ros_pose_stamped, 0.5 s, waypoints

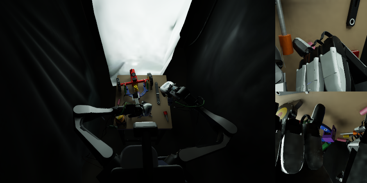R 421 -182 129, -35 39 -85, -92 -31 23, 65, tips 47 118 64, 48 28 72, 27 74 -2, 39 71 -18, 48 69 -36. L 381 18 47, 16 31 -94, 18 -94 -28, 14, tips 33 -98 63, 36 -46 71, 25 -74 9, 40 -72 -4, 57 -69 -15. Camera -100 38 1163, 49 -1 -87, 1 -100 1
right_pose: {position: {x: 0.4205, y: -0.1822, z: 0.1286}, orientation: {x: -0.766, y: 0.583, z: 0.265, w: 0.052}}
right_gripper: {position: 0.0647}
right_thumb: {thumb_x: 0.0470, thumb_y: 0.1179, thumb_z: 0.0641}
right_index: {index_x: 0.0483, index_y: 0.0282, index_z: 0.0719}
right_middle: {middle_x: 0.0272, middle_y: 0.0737, middle_z: -0.0024}
right_ring: {ring_x: 0.0390, ring_y: 0.0712, ring_z: -0.0180}
right_little: {little_x: 0.0479, little_y: 0.0688, little_z: -0.0361}
left_pose: {position: {x: 0.3815, y: 0.0184, z: 0.0465}, orientation: {x: -0.981, y: -0.078, z: -0.094, w: 0.150}}
left_gripper: {position: 0.0142}
left_thumb: {thumb_x: 0.0332, thumb_y: -0.0979, thumb_z: 0.0632}
left_index: {index_x: 0.0359, index_y: -0.0464, index_z: 0.0708}
left_middle: {middle_x: 0.0252, middle_y: -0.0740, middle_z: 0.0087}
left_ring: {ring_x: 0.0404, ring_y: -0.0723, ring_z: -0.0044}
left_little: {little_x: 0.0570, little_y: -0.0692, little_z: -0.0154}

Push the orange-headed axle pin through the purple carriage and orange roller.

right_pose: {position: {x: 0.4206, y: -0.1829, z: 0.1285}, orientation: {x: -0.766, y: 0.584, z: 0.265, w: 0.051}}
right_gripper: {position: 0.0701}
right_thumb: {thumb_x: 0.0471, thumb_y: 0.1173, thumb_z: 0.0640}
right_index: {index_x: 0.0483, index_y: 0.0285, index_z: 0.0718}
right_ring: {ring_x: 0.0391, ring_y: 0.0712, ring_z: -0.0179}
right_little: {little_x: 0.0478, little_y: 0.0687, little_z: -0.0362}
left_pose: {position: {x: 0.3929, y: 0.0131, z: 0.0593}, orientation: {x: -0.980, y: -0.076, z: -0.119, w: 0.141}}
left_gripper: {position: 0.0000}
left_thumb: {thumb_x: 0.0332, thumb_y: -0.0981, thumb_z: 0.0632}
left_index: {index_x: 0.0359, index_y: -0.0463, index_z: 0.0708}
